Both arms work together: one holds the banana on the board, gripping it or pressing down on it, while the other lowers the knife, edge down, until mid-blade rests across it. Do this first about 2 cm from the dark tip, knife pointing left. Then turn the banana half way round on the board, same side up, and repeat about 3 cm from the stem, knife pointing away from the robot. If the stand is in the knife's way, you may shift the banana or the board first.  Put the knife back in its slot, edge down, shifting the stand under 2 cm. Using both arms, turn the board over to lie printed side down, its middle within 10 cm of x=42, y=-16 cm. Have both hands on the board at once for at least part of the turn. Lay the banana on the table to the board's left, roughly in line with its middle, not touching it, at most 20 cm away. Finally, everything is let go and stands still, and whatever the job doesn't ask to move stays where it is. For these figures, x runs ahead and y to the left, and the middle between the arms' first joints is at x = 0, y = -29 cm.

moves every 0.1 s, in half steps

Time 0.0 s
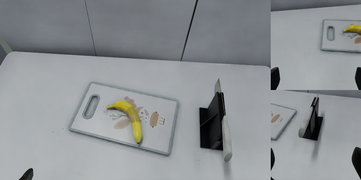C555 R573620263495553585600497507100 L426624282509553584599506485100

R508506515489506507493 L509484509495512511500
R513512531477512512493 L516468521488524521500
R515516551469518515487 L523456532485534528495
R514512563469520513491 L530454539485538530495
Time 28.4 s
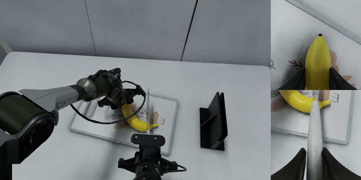C555 R506658298505580560600499493018 L486674352515593533595478520029

R486506505500506498490 L486510497499502506490
R492506503 L486510497499502506490
R498506500 L488510497
R502504498 L490510497
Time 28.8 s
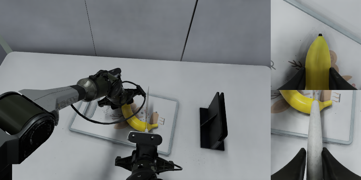C555 R505658298506580559600499491018 L486674352514593534596478519029

R502504498 L490510497
L490508497
L492508497
L492508497
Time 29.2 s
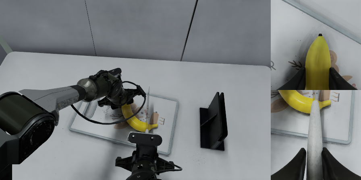C555 R505659298507580559600498490018 L486674352514593534596479518029

L492508497
L492508497
L492508497
L492508497
R499502488 L492508497
R500504476498500500490 L492508497
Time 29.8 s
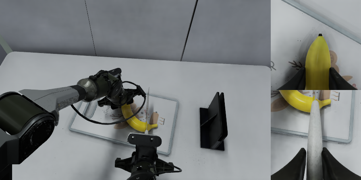C555 R504659297507580559600498491018 L486674352514593534596479518029

R501508466 L494506497
R504510461496500498490 L494506497
R509512467494502501490 L494506499
R510512475494502501490 L496504498
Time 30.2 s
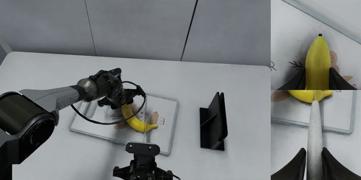C555 R504660292507581559600498492018 L486674352514593534596479518029

R509512485 L496504498
R505512491494500501490 L496504498
R503512494 L496504498
R504514496 L496504498
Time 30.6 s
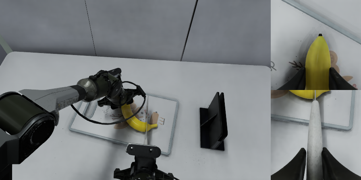C555 R504661291507582557600498491018 L486674352514593534596479518029

R504514496 L496504498
R506516497 L496504498
R506516497 L496504498
R506516497496500500490 L496504498
